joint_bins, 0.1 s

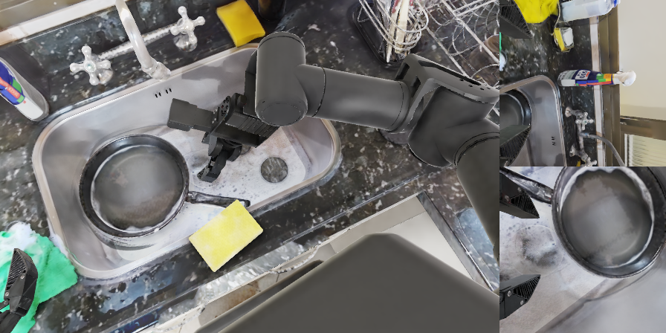R joints -54 -31 59 -103 -64 76 -5, 456 -15 79, 21 38 -90, 85 -52 -2, 79. L joints 33 18 52 -157 45 55 -23, 371 337 314, 92 -25 -29, -26 -97 1, 108. Camera 146 24 821, 31 -15 -94, -45 -89 0

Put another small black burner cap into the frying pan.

122 132 130 139 128 138 130 188 128 128 128 128 128 128 128 255
